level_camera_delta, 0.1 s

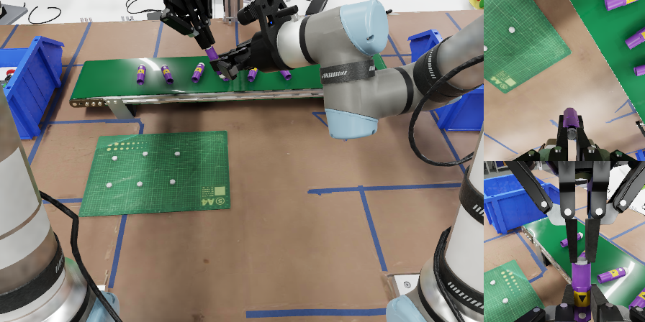R -49 431 623, -73 50 46, 53 0 85, 18. L -71 393 637, 42 87 -26, 53 0 85, 10. Camera 631, 0 76 65, 100 1 0

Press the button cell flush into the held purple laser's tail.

R500500500500500500483 L500500500500500500492
